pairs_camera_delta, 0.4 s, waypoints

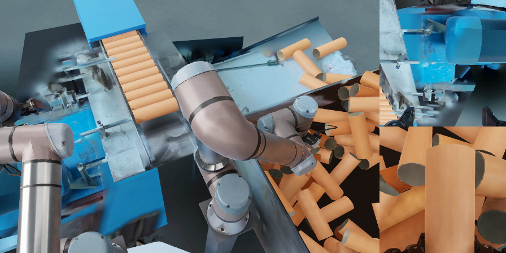R 382 108 1331, 3 56 82, -64 64 -42, 56. L -487 -29 964, -18 10 98, -92 33 -20, 88. Camera 1390, 0 -55 -84

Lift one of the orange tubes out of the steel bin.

R: position x=+0 y=-83 z=-126 rotation rx=+0.1 ry=+0.2 rz=-0.1 grip=-39
